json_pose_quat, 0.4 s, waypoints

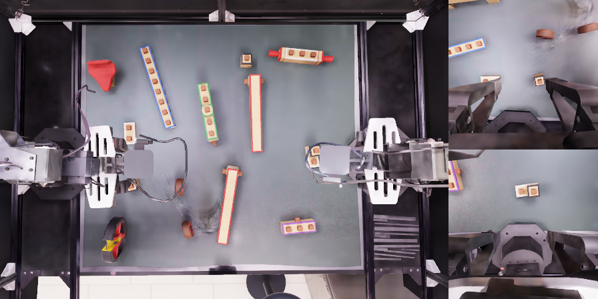R 1 -287 257, 1 -2 -100, 100 0 1, 54. L -8 207 227, -2 -17 -99, -100 -5 3, 54. Camera 0 -1 846, 4 -1 -100, -1 -100 1
{"right": {"position": [0.001, -0.287, 0.257], "rotation": [0.011, 0.708, 0.707, -0.006], "gripper": 0.054}, "left": {"position": [-0.008, 0.207, 0.227], "rotation": [0.068, 0.722, -0.686, 0.049], "gripper": 0.054}}

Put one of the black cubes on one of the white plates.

{"right": {"position": [0.001, -0.284, 0.261], "rotation": [0.005, 0.708, 0.707, -0.005]}, "left": {"position": [0.003, 0.281, 0.261], "rotation": [-0.003, 0.706, -0.708, -0.001]}}
